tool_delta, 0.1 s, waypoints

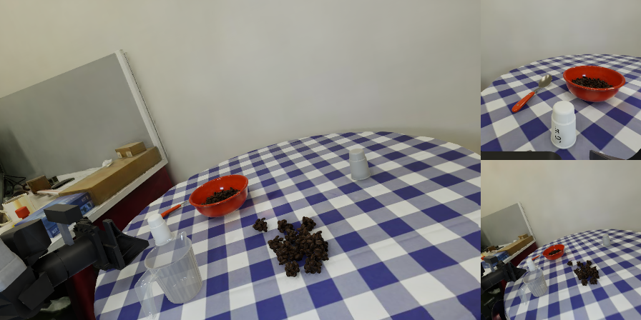R -340 295 541, 54 12 83, 84 0 -54, 69. Camera 339, -10 31 95, 95 30 0

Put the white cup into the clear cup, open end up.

R493501508499501499501
